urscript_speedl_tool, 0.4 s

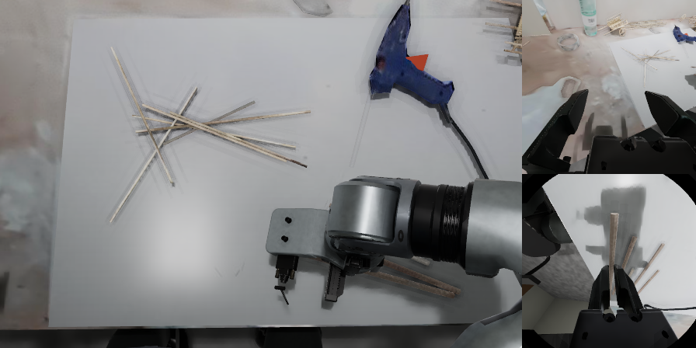R 151 639 -11, 12 96 -24, 24 20 95, 6. L -290 532 6, 33 59 73, 93 -8 -36, 82. Camera 688, 8 99 14, 100 -8 0

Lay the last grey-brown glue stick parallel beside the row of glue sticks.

speedl(in_tool([-0.008, 0.015, 0.066, 0.00, -0.02, 0.17]), a=5) # right
rq_move(255) # right
speedl(in_tool([0.000, 0.000, 0.000, 0.00, 0.00, 0.00]), a=5) # left
rq_move(0) # left
